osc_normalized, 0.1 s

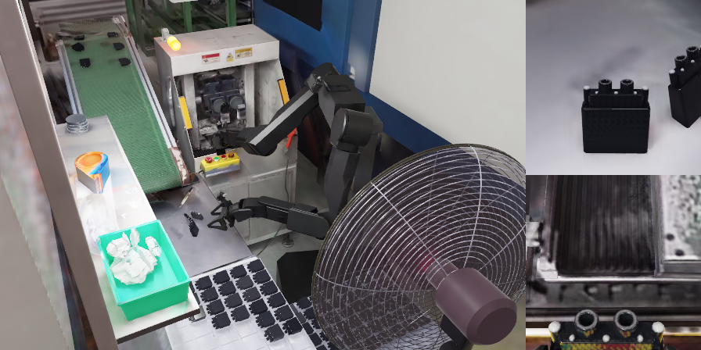R 453 -491 11, 21 -64 -74, -95 -31 0, 47. L 510 105 29, 89 -17 -41, -19 -98 0, 75. Camera 468 1565 1235, -9 -82 -56, -99 11 0

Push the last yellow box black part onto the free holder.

[0.000, 0.001, -0.002, 0.000, 0.000, 0.000, 0.27, 0.002, 0.000, -0.010, 0.000, 0.000, 0.000, -0.52]
